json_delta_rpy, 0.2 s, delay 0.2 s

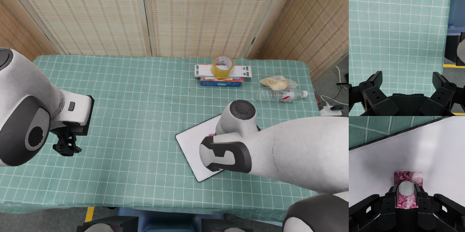R 383 -207 38, -2 -1 -100, -18 98 -1, 26. L 327 253 300, -2 1 -100, -100 1 2, 85. Camera 153 -25 863, 39 1 -92, 3 -100 0

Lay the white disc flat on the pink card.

{"right": {"position": {"x": -0.4, "y": 0.1, "z": -0.2}, "rotation": {"roll": -0.2, "pitch": 0.1, "yaw": 0.0}, "grip": 0.14}}
